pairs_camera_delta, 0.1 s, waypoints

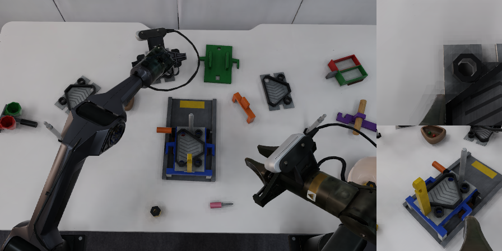R 143 65 629, -59 -30 75, 72 -61 32, 33. L -95 -211 994, -11 -21 97, 98 -19 7, 79. Camera 858, 0 -38 -92

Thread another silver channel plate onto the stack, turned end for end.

R: position x=+0 y=+0 z=+3 rotation rx=-0.4 ry=+0.3 rz=+0.1 grip=-1 | L: position x=-7 y=-12 z=-29 rotation rx=-0.4 ry=+0.5 rz=+0.1 grip=-41
